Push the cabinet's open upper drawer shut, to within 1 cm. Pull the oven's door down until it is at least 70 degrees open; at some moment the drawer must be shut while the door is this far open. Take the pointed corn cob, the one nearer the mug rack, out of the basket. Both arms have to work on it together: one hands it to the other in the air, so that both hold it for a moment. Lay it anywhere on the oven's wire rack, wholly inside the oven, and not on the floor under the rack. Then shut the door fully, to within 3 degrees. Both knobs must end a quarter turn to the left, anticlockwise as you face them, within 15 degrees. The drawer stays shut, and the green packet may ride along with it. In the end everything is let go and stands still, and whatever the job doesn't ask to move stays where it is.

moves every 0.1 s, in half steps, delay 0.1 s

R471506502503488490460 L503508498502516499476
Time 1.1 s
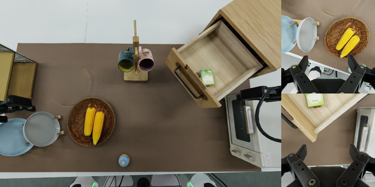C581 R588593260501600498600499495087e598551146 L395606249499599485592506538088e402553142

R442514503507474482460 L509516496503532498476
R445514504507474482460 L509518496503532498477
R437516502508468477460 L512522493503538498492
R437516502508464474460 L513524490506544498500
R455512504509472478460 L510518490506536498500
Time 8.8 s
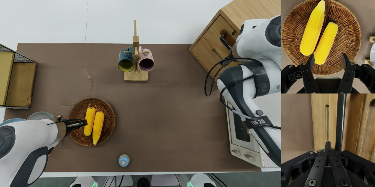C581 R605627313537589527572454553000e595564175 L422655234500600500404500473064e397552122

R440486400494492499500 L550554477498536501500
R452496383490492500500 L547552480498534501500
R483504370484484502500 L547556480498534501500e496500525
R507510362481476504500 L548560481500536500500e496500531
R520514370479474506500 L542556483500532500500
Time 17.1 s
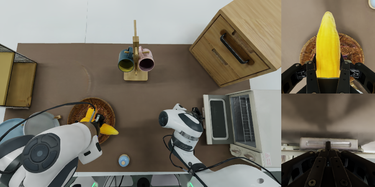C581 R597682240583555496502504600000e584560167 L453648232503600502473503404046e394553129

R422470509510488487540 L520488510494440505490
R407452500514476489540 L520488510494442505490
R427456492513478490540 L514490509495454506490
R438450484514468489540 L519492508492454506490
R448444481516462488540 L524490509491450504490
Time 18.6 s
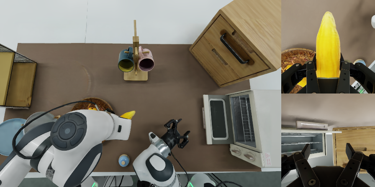C581 R562664232577535553444496583075e578554148 L478644238514599496559488420046e408553140

R462456476511458494500 L604504525482464493490
R461456474511458494500 L608506527482464493490
R462456476511458494500 L606506528482466493490
R462454476510458493500 L609508528484464492490
R461454474510456493500 L609508528484464492490
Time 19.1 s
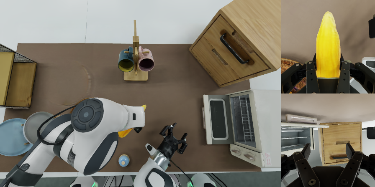C581 R554659229565530570428495569075e581552139 L494644242524597491572476435046e417555147

R461454474510458493500 L609508528484464492490
R462454473510458493500 L611508532486464491490
R462454473510458493500 L615510534486464491490
R462456473510458493500 L612510533487464490490
R462456473510458493500 L615512534487464490490e553536550
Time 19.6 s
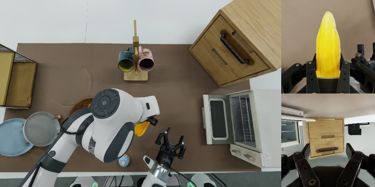C581 R546653226550524583415496552075e585550129 L512644245535593489581464453046e425559153

R464456472510458490500 L614512532487464490490e552538549
R467458472508460491500 L608512531486466491490
R478468477508468494500 L582510526488474494490
R483472478508472494500 L572510526490476493490
R486476481506474495500 L564510525491478494490
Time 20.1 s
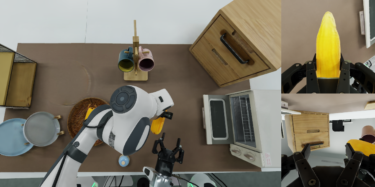C581 R538647223533519592406498534075e591550121 L528645249543590490585456470046e431563159

R484478482506476495500 L560508520491480494490
R487480482505478496500 L556510518492482496490
R491482484505480496500 L551510514493484498490
R494484485505482496500 L545510514493486498490
R495486486505484496500 L541510512493488498490
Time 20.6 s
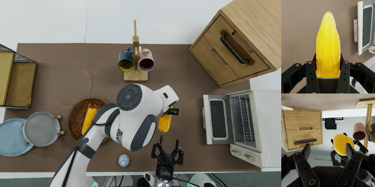C581 R535644221525517595403499525075e594550116 L535645251548588491585452479046e434565161

R495488486505484496500 L541510512494488499490
R495490486504484495500 L540510510494490499490
R495492486502484496500 L539510508494490499490
R498492487503488498500 L535512506494492499490
R502494489503490498500 L529512506496492501490
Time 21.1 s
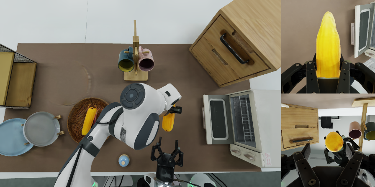C581 R533643221520515597402500521075e596550114 L538644253550586492585450483046e436567162

R503494490503490498500 L524512505497494500490
R503496490502492499500 L522510503
R503498490502492499500 L521510502
R504496492502494499500 L518510501
R504496495 L518510501
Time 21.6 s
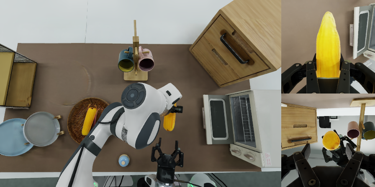C581 R533642220518515597402501518075e597550113 L540645253550586492585449485046e437567163

R502496496 L514508502
L510504503
L504500502
hold
R500504503 L496496501
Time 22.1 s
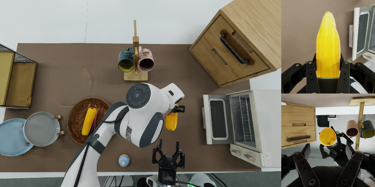C581 R534641219516514598401501516075e599551110 L542646253550586492585449487046e438568164

R500504503 L494498499
R500504503 L494500499
R500504503 L496500498
R500504503 L496500498
R500504503 L498500497
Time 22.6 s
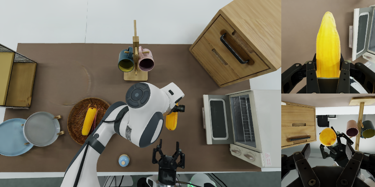C581 R534641219516514598401501516075e599551110 L542646254550586492585449487046e438569164

R500504503 L498500497
R498504504 L496500495
R497502502 L496500495
L498500497
R496498501 L498500497
R496498501 L498500497
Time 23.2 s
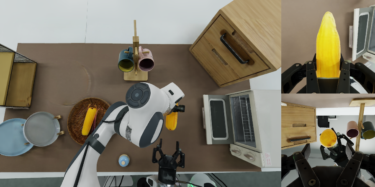C581 R534642219517515598401501517075e598550111 L542646254550586492585449487046e438569164

L498500497
L498500497
L498500497
L498500497
L498500497
R505498524 L498500497
R510498547 L498500497
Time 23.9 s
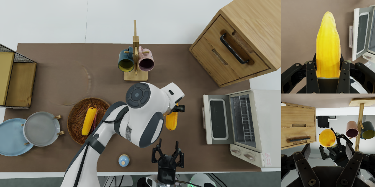C581 R533642219516515598401501517075e598550112 L542646254550586492585449487046e438569164

R513500568 L498500497
R512506573
R508510561
R503512550
R500510540498498507500
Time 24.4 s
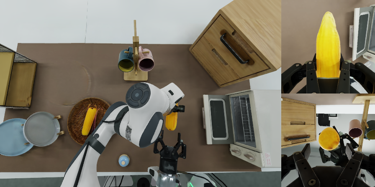C581 R536641230518513598402503517075e595550115 L542646253550586492585449487046e438568164

R500510533498498507500
R500508527498498507500
R500508523499498506500
R498508521499498506500
R500508520499498506500
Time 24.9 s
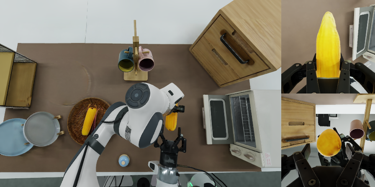C581 R537641235518513598402503517075e593549119 L542646253550586492585449487046e438568164

R499508518496498505500
R499506516496498505500
R498506514498498507500
R499506508
R498506504
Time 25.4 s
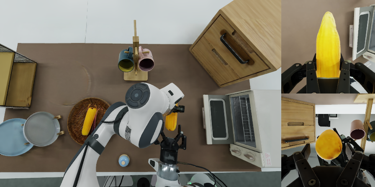C581 R537641238518513598402502518075e592549121 L542646253550586492585449487046e438568164

R497506502498498504460
R497506502498498504460
R497506502498498504460
R498506501498498504460
R501504502498498504460
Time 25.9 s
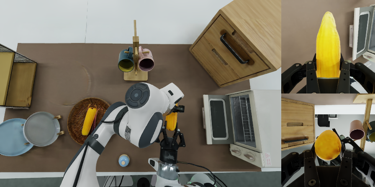C581 R536641239517514598401502517047e592549121 L542646253550586492585449487046e438568164

R500504500500500503460
R502504499500500503460 L503500498
L505498496
L505500496
L505500496
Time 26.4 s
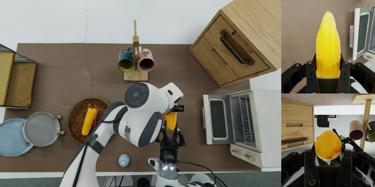C581 R536642239516514598401502516047e592549121 L541646254550586492585449487046e438568164

L505500496
L505498496
L503498498
L503498498
L503498498
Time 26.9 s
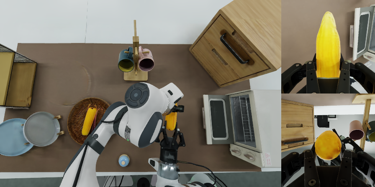C581 R536642239516514598401501516047e592549122 L541646253550586492585449487046e438568164

L503498498
L503498498
L503498498
L503498498
L503498498498500501529
L503498498498500501529
L503498498498500501529
L501498502498498501523
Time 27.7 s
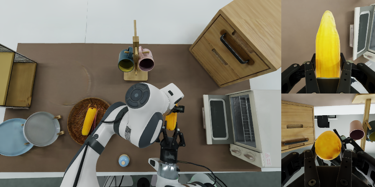C581 R537642239517515598401499517047e592549122 L542646253550586492585449486058e438568164

R496494498 L494500509500496500511
R496492498 L489500516
R496490498 L489500516
R496490498 L491500514
R496492498 L494500509
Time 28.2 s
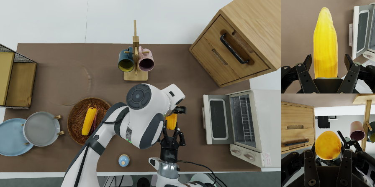C581 R537643239517515597401499517047e592549122 L542646252550586492585449486075e438568163

R498492497 L498500504
R499492498 L503500500
R499492498
R500494500 L488474501
R502496499 L474450505
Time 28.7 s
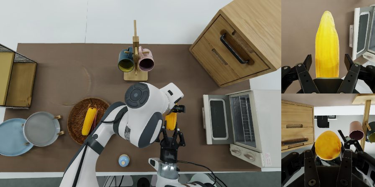C581 R536642239516515598401501516047e592549122 L541646253550586492585449487075e437568163

L459428506
L442418503
L431418502
L427424500
R519504498500510500490 L416442495499502506500
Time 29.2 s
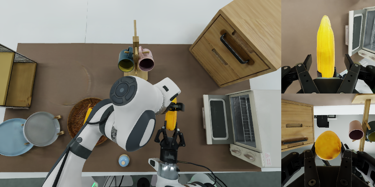C581 R536642239516514598401501516047e593549121 L535632255552585493584448487075e433565161

R535508496500520500490 L408458491499502506500
R548512494500530500490 L401472484499502506500
R538516494498524501490 L420488483
R538520494498526501490 L415494476501504504500
R540522497497528500490 L410498473502506503500
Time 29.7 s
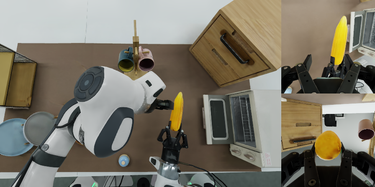C581 R542642238526513596404500527047e592549122 L521623256551586493585448490075e426560157

R546522498497532500490 L398498471502508503500
R533520500497526500490 L412500473502508503500
R533520500496528501490 L410498473502506503500
R534520499497530502490 L407496472502506503500
R540522497497532502490 L398496471502506503500
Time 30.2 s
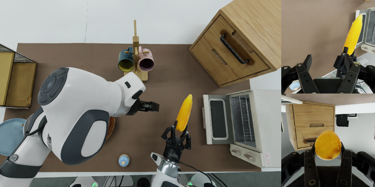C581 R550643237541513590409500541047e590549125 L507620254551586493585449490075e418557152

R532520499497526500490 L412498473501508502500
R534522499497528500490 L410498473503508500500
R539522498498530501490 L407498472503508500500
R543522498498534501490 L400496473502506503500
R533520500497528502490 L418498474502506503500
